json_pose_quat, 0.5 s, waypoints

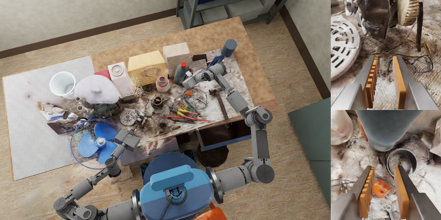R 611 -279 138, 36 15 -92, 39 -92 0, 18. L 415 138 38, 59 -58 -56, -70 -71 0, 14. Camera 175 3 1348, 23 -7 -97, -28 -96 0
{"right": {"position": [0.611, -0.279, 0.138], "rotation": [0.039, -0.961, -0.195, -0.194], "gripper": 0.018}, "left": {"position": [0.415, 0.138, 0.038], "rotation": [0.178, 0.817, -0.336, 0.434], "gripper": 0.014}}

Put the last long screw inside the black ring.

{"right": {"position": [0.536, -0.154, 0.096], "rotation": [0.046, -0.894, -0.421, -0.145]}, "left": {"gripper": 0.013}}
